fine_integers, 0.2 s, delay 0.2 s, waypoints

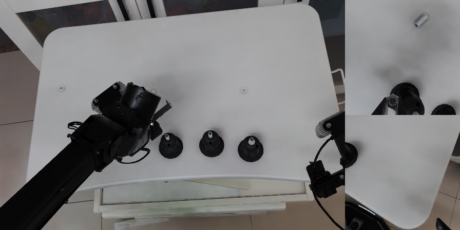R 240 -179 115, 52 25 -81, 44 -90 0, 84. L 302 189 93, 45 3 -89, 54 -80 24, 11. Camera 0 11 849, 40 14 -90, 5 -99 -13
24044,-17863,11488,-27947,-6528,-8935,8398,30171,18898,9345,27986,9354,6769,1118

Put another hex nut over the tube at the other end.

24020,-17894,11553,-27879,-6609,-8888,8571,28680,16327,10655,25991,12575,6565,0
